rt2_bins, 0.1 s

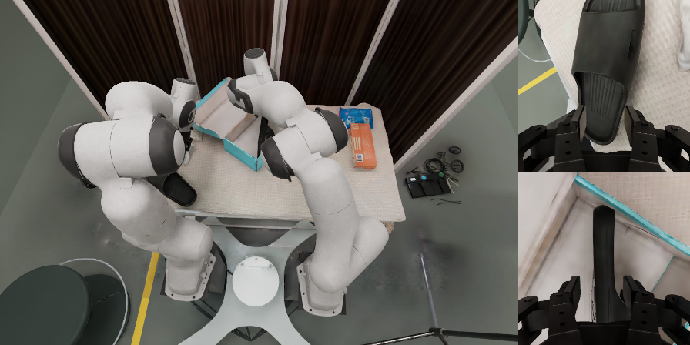R 633 40 132, 2 -11 -99, -2 -99 11, 40. L 346 354 148, -42 19 -88, 80 -38 -47, 36. Camera -184 -6 1106, 47 3 -88, 10 -99 2

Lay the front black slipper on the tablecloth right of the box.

0 128 127 119 128 128 128 136 128 128 128 128 128 128 146
